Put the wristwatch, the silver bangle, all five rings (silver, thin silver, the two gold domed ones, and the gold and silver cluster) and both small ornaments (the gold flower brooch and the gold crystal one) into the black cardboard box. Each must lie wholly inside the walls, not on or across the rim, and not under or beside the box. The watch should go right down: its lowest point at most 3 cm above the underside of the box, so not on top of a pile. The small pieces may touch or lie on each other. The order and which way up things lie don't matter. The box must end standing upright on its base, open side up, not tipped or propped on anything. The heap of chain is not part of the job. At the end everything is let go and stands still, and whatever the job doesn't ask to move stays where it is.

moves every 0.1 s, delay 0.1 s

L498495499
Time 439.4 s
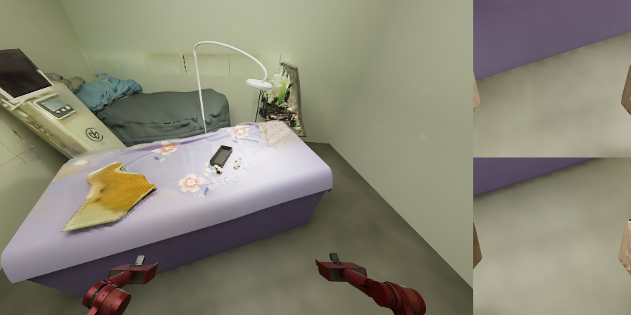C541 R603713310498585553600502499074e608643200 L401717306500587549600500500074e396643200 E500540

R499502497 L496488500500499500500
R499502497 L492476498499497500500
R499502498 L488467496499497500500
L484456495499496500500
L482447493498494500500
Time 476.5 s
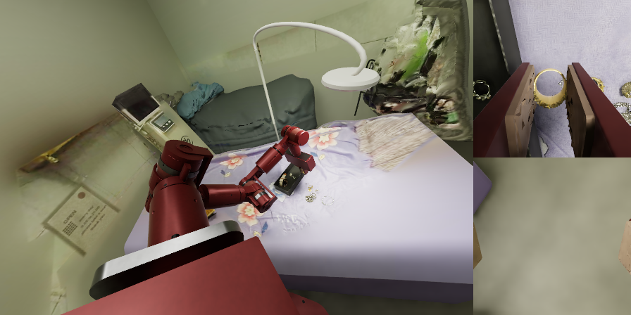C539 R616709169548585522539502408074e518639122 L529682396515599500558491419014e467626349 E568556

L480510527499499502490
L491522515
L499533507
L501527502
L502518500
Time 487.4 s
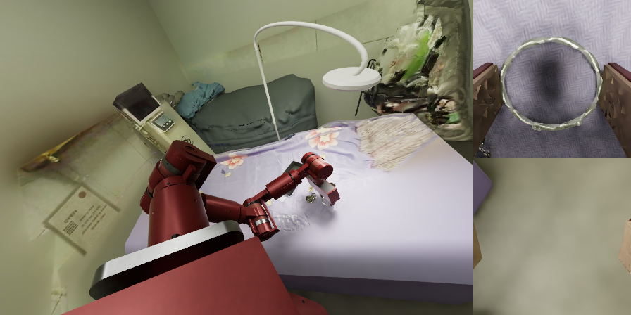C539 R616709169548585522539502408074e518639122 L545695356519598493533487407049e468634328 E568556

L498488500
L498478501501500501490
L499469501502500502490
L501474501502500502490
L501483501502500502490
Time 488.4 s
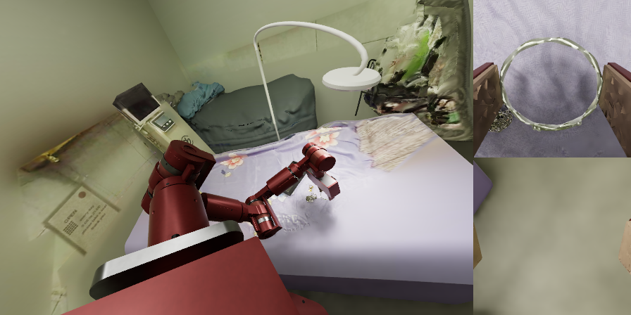C539 R616709169548585522539502408074e518639122 L544683356516599495533490406049e471632330 E568556

hold
L499498504500498500490
L498495507500495500490
L493495520499493500490
L488497531499491501490
L483499542499490501490
L481499547499489501490
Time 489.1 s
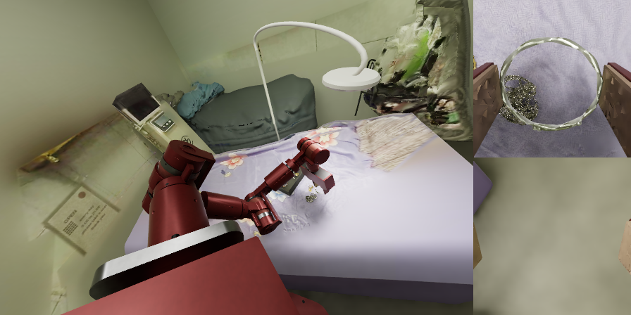C539 R616709169548585522539502408074e518639122 L540681366515599496544490411049e471631334 E568556

L480499550499489501490
L481499549499489501490
L481499550500489501490
L481499550500489500490
L482500547499489500490
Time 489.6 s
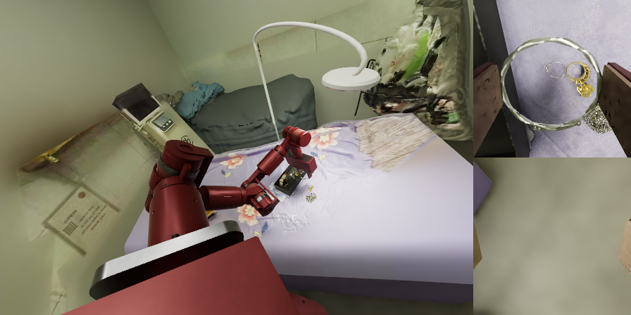C539 R616709169548585522539502408074e518639122 L530681392514599498562490422049e469627347 E568556

L483500545499490501490
L488504534500492501490
L493509524500493500490
L498520514499495500490
L501527508500496500490
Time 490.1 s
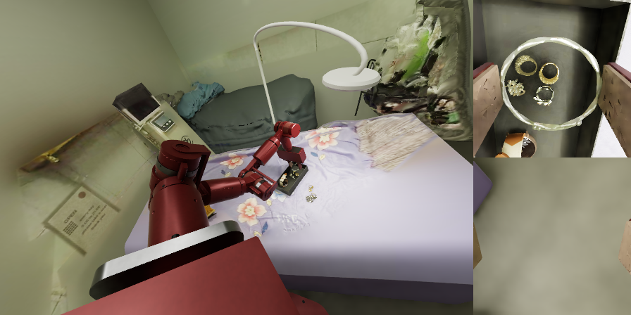C539 R616709169548585522539502408074e518639122 L523685409513599499573490432049e469622356 E568556

L502522503
L502515500500498500490
L501508500499499500514
L501502500500500500511
L501500500500500500505
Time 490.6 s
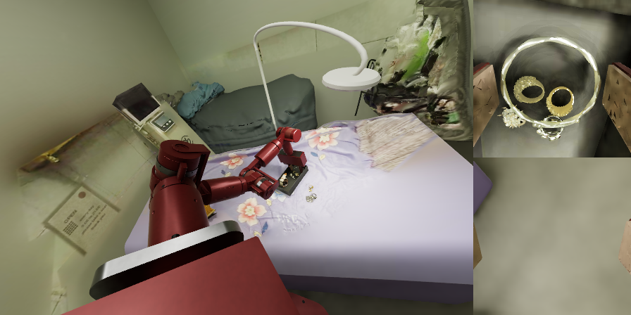C539 R616709169548585522539502408074e518639122 L524694410513599499576489435058e470621356 E568556

hold
hold
hold
hold
L499494501500499500500
L498488500500498500500
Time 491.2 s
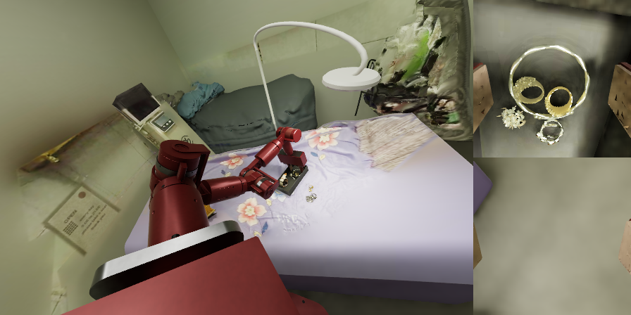C539 R616709169548585522539502408074e518639122 L524693410513599498576489436060e470621356 E568556

L497476498499495500470
L496467497499493500470
L500474489498484499490
L503484482496476499500
L507493471494468499500
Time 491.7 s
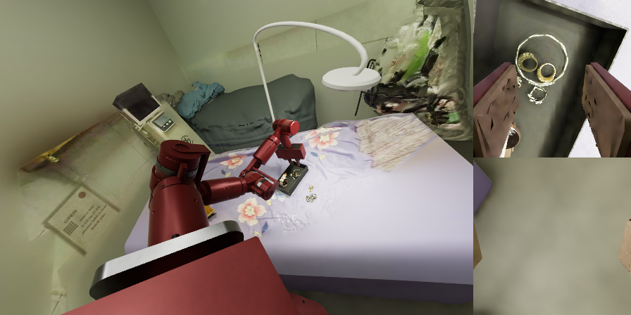C539 R616709169548585522539502408074e518639122 L524680408514599499587487453031e470623353 E568556

L510498464493460499500
L511502461493460499500
L511503463493461499500
L508510471494469499500
L506516480496478499500
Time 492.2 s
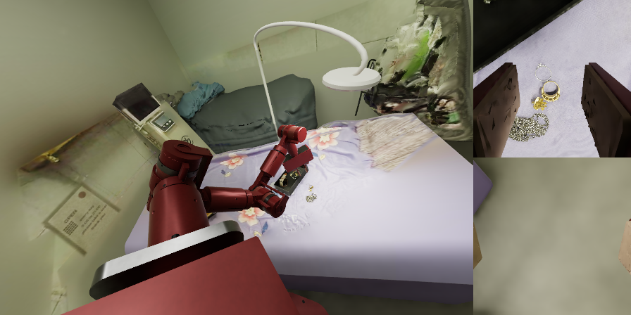C539 R616709169548585522539502408074e518639122 L529680390517598498596484524031e475629338 E568556

L503527489498486500500
L501536495499492500500
L499529498499495500500
L500518499
L500508500
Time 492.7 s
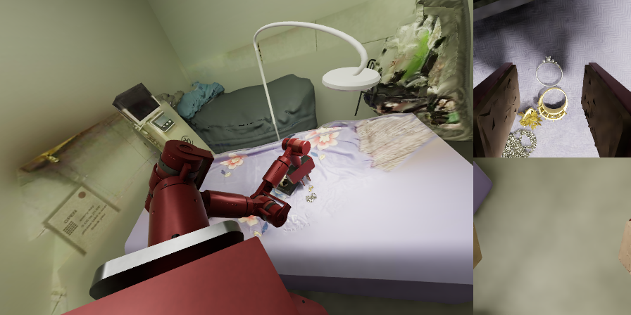C539 R616709169548585522539502408074e518639122 L530693386518598498589485543030e475632331 E568556

L500502499
hold
hold
L499505501
L499510501499499500500
L500509500
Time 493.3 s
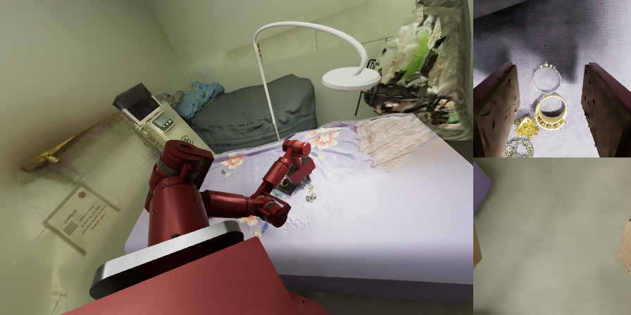C539 R616709169548585522539502408074e518639122 L530696386518598498589485544030e475632330 E568556

L501507500
L501505500
L500504500
L501503500
L501503500
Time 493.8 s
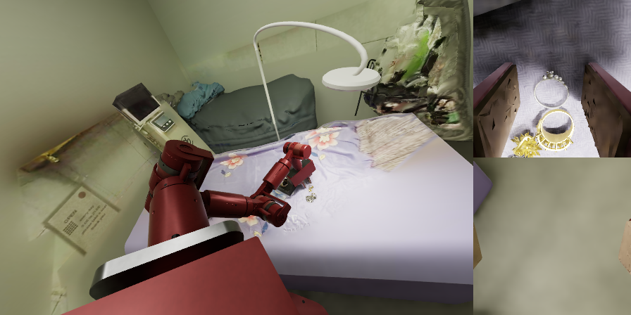C539 R616709169548585522539502408074e518639122 L530699385518598498588485544030e475632330 E568556

L500501500500500500469
L500501500501500500469
L500500500500500500485
L499498499500500500485
L499500499500500500485
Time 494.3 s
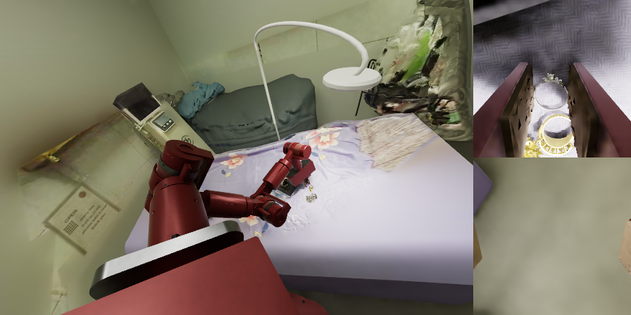C539 R617709175548585523539502408074e519639127 L531699391518598498588485545016e475632336 E568556

L499493500
L498485500
L499472500
L499462500500500502490
L500468500
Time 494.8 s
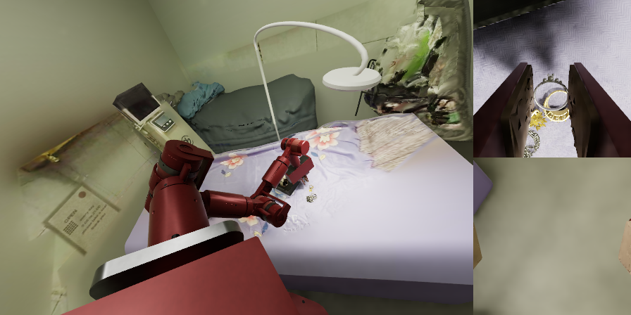C539 R617709175548585523539502408074e519639127 L529691391517598498588486545016e476632336 E568556

L501478500501500501490
L500490500
L500498500
hold
hold
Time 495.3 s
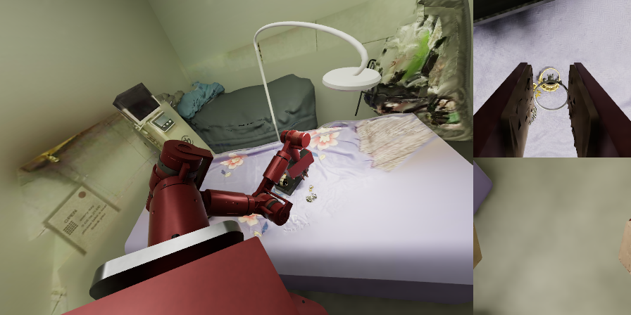C539 R617709175548585523539502408074e519639127 L529683391516599499588486545016e478630337 E568556

L500495503499499500490
L499490506499498501490
L497491524499492501490
L495494539498487501490
L494501543498486501490
L495507541499486502490
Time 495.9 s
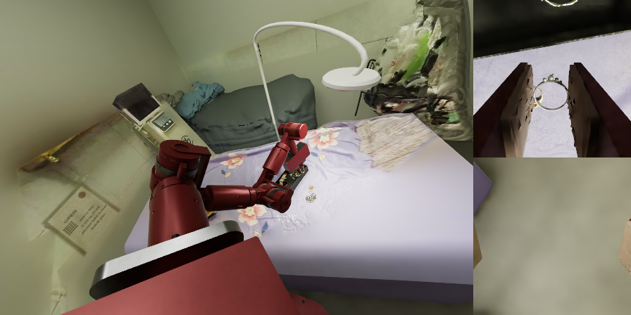C539 R617709175548585523539502408074e519639127 L528680402514599498582489557016e481626345 E568556

L499521527499491501490
L504533513500497500490
L502529503
L502519501
L501510501500499500514
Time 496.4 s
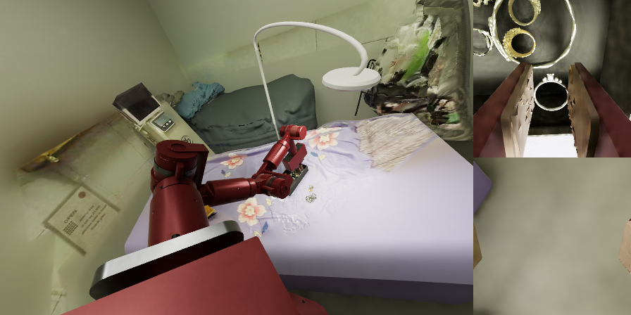C539 R616709169548585522539502408074e518639122 L529691406513599498575491565016e481622347 E568556

L500503500500499500511
hold
hold
hold
hold
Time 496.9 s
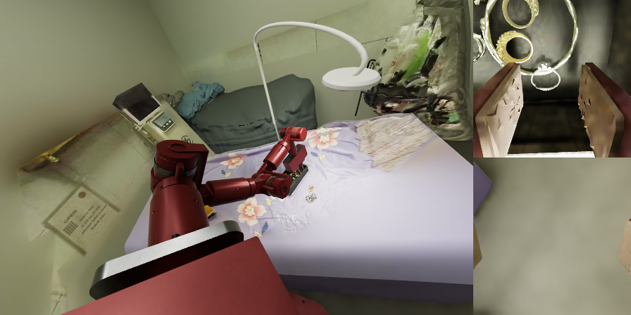C539 R616709169548585522539502408074e518639122 L529693406513599498575491566027e481622347 E568556

L499495500500501500500
L499490500500503500500
L498480498501505500509
L497471496501507500509
L499477489503516500500
L503486482504524499500
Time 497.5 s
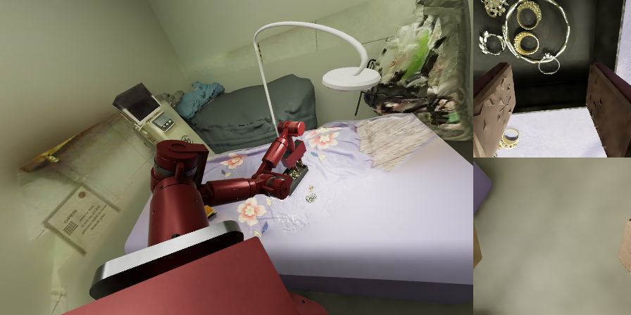C539 R617709175548585523539502408074e519639127 L528683411513599500581489557035e481623351 E568556

L506494472505532499500
L509499464506538499500
L509502460506539499500
L509502461506538499500
L507506470505532499500
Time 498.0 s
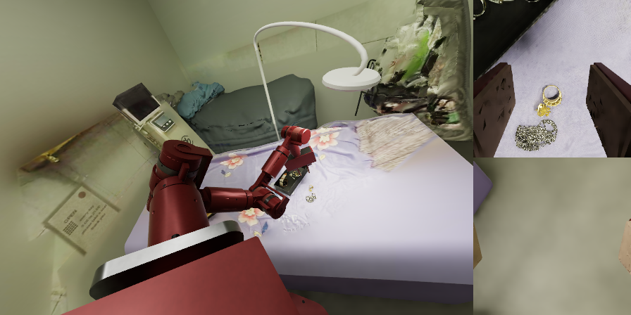C539 R617709175548585523539502408074e519639127 L531680395516599501599484494035e476629343 E568556

L504509479505526499500
L502518486503518499500
L502526490501511500500
L500522495501506500500
L500515498501504500500
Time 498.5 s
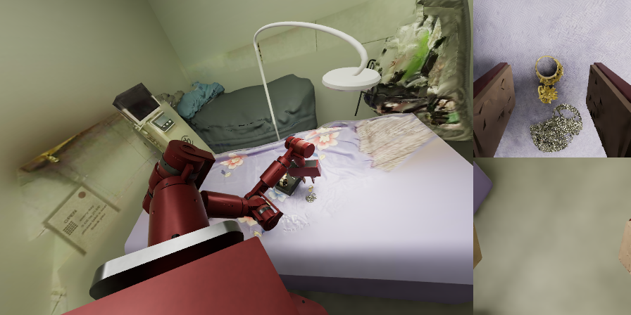C539 R617709175548585523539502408074e519639127 L533688387518598501590485458036e470633339 E568556

L500507499
hold
hold
hold
L501507500
L501513499
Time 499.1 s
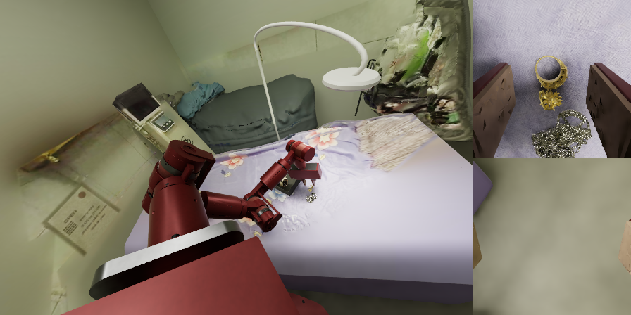C539 R617709175548585523539502408074e519639127 L533692386518598501588485456036e469633338 E568556

L501514499
L502514500
L502511500
L502507500
L501503500500499500464
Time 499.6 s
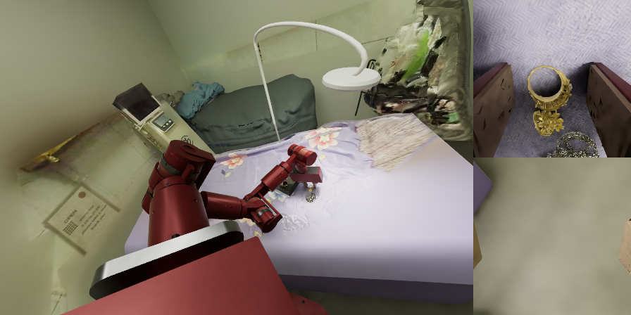C539 R617709175548585523539502408074e519639127 L534698386518598501588485455036e469633338 E568556

L500501500500500500464
L500500500500500500479
L500500500500500500479
L500501500500500500479
L499493500
L498486500
L498474499499500501490
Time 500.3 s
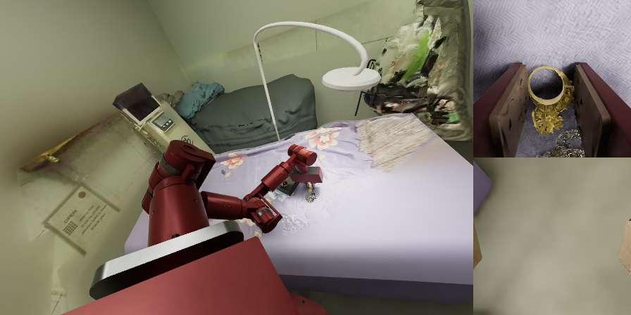C539 R617709175548585523539502408074e519639127 L534697385518598501588485455021e469633338 E568556

L498464499
L500471501499500501490
L500481500
L500491500
L501498500
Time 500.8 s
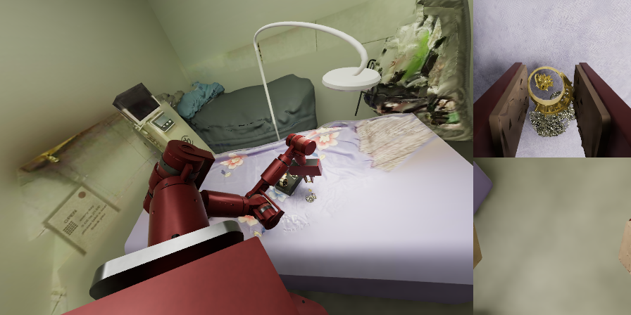C539 R617709175548585523539502408074e519639127 L533684385516599500589486456021e472632340 E568556

hold
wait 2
L498500506500501501490
L497500511500502501490
L494500525501505501490
L491500536501508501490
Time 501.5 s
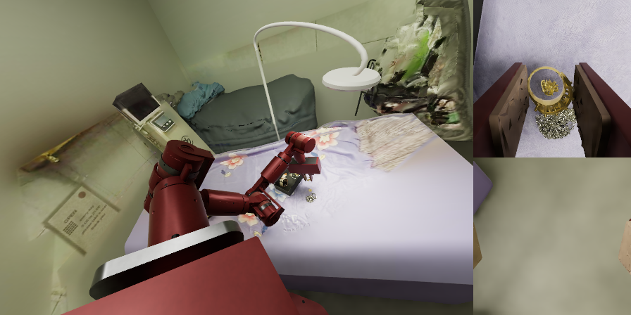C539 R617709175548585523539502408074e519639127 L533683389515599499587487453021e472630343 E568556

L489499547501509501490
L487499551501510501490
L489501546502509501490
L492505539502508501490
L496515525501505501490
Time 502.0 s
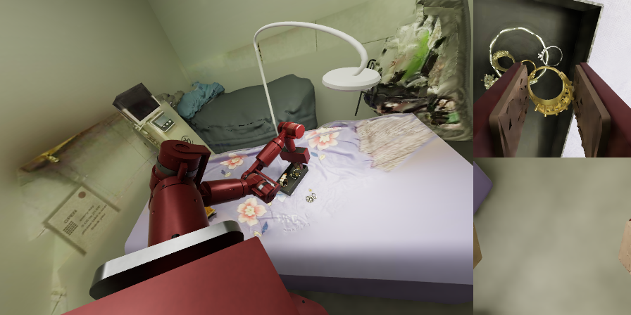C539 R616709169548585522539502408074e518639122 L527684407512599499577490438021e471622353 E568556

L500522514500503500490
L502521505
L502516501
L501507501500500500514
L500502500500500500511
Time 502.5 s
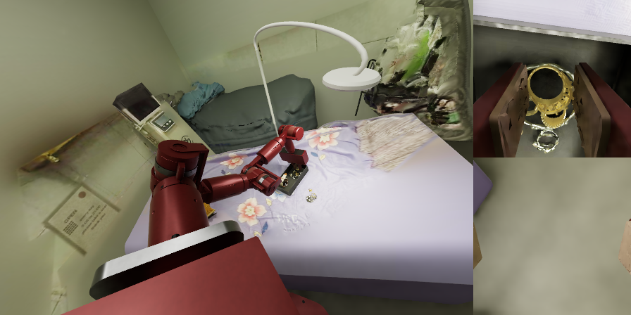C539 R617709175548585523539502408074e518639127 L527693417512599499575490434024e473619363 E568556

hold
hold
hold
hold
L499495500
L499490500500499500500
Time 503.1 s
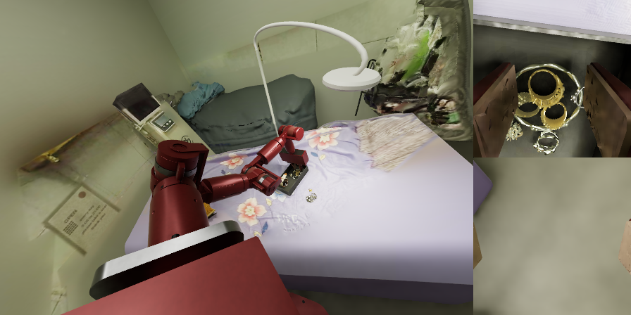C539 R617709175548585523539502408074e518639127 L527693417512599499575490434032e473619363 E568556

L498480497500497500500
L497471495500496500500
L499478484499490500500
L501487473498485500500
L504496459497482499500
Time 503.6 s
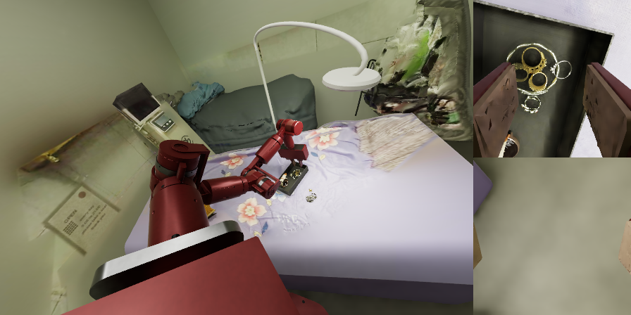C539 R617709175548585523539502408074e519639127 L527682413513599500582489444032e472622359 E568556

L506500452497479499500
L506502448497479499500
L506502449498480499500
L504506460498483500500
L503509470498485500500
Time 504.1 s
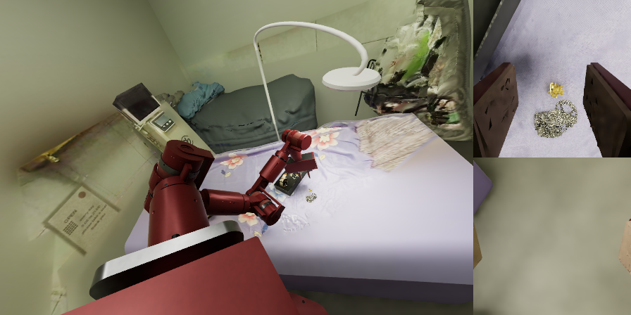C539 R617709175548585523539502408074e519639127 L530681388515599501597485480032e472631341 E568556

L502518481499490499500
L502526487499495500500
L500522494499496500500
L500515498
L499508500
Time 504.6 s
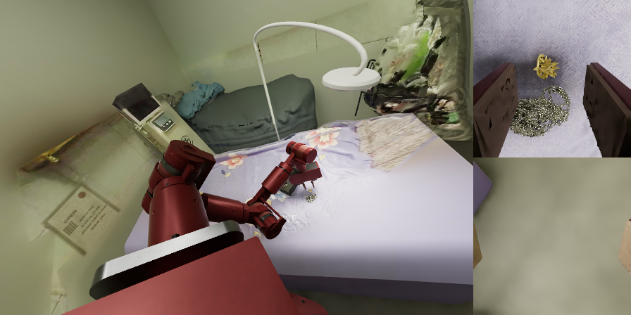C539 R616709169548585522539502408074e518639122 L531690376516599501599485494032e470634326 E568556

L499502500
hold
hold
L500507500
L500513500500499500500
L500515500
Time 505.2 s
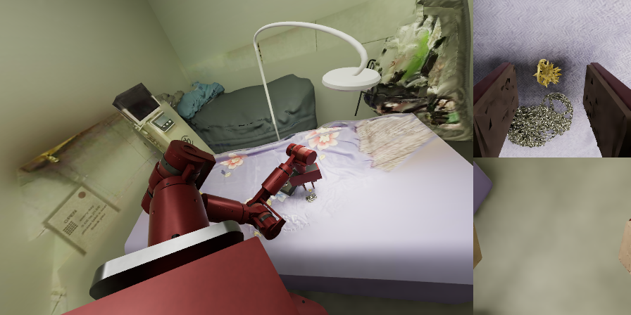C539 R616709169548585522539502408074e518639122 L531693376516599501599484495032e470634326 E568556

L501514500
L501511500
L501508500
L500504500500500500468
L500501500500500500468
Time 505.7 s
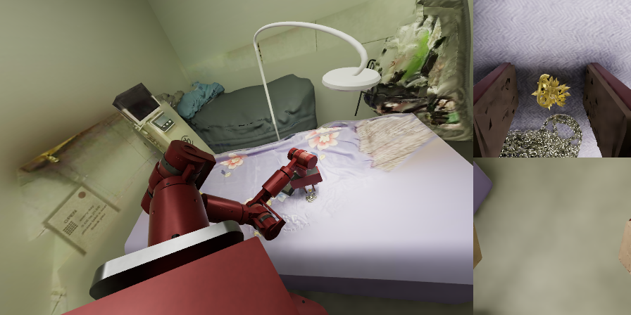C539 R616709169548585522539502408074e518639122 L531699376516599501599484495025e469635326 E568556

L500500500500500500483
L500500500500500500483
L500500500500500500483
L499493500
L498486500
L498474500499500501490
L499464500499500502490
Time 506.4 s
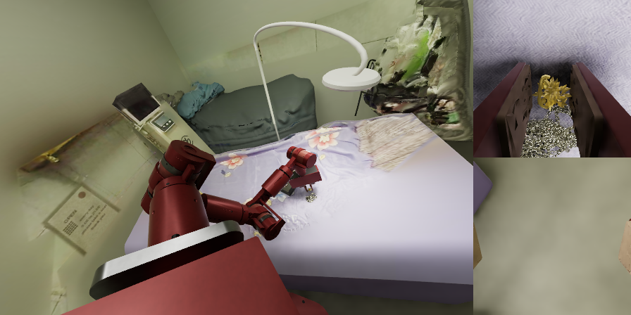C539 R616709169548585522539502408074e518639122 L530695376515599500599485496018e470634326 E568556

L502469500
L501480500499500501490
L500491500
L501497501
hold
